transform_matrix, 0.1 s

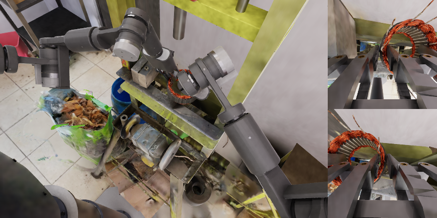R 603 -80 1052, 56 15 -82, 14 -99 -8, 17. L 589 32 1056, 37 -5 -93, 12 -99 9, 18. Camera 181 -251 1654, 41 31 -86, 62 -79 0
right matrix: 0.817 0.142 0.559 0.603 0.070 -0.986 0.149 -0.080 0.572 -0.082 -0.816 1.052; gripper: 0.017
left matrix: 0.922 0.115 0.369 0.589 0.142 -0.989 -0.046 0.032 0.360 0.095 -0.928 1.056; gripper: 0.018

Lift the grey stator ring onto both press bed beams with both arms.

right matrix: 0.825 0.133 0.549 0.603 0.070 -0.988 0.136 -0.079 0.561 -0.074 -0.824 1.050; gripper: 0.000
left matrix: 0.926 0.126 0.356 0.590 0.154 -0.987 -0.052 0.033 0.345 0.103 -0.933 1.054; gripper: 0.000
